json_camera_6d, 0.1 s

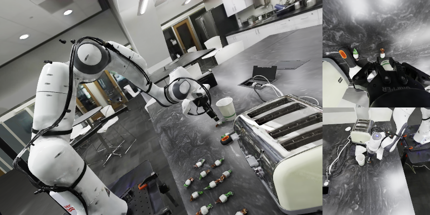R 298 54 860, 67 70 25, 8 -39 92, 42. Camera 512, -47 -82 -31
{"arm": {"position": [0.298, 0.054, 0.860], "rotation": [-0.742, 0.592, 0.315, 0.076, -0.393, 0.916], "gripper": 0.042}}

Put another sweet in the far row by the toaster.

{"arm": {"position": [0.299, 0.056, 0.864], "rotation": [-0.749, 0.581, 0.319, 0.080, -0.398, 0.914], "gripper": 0.042}}
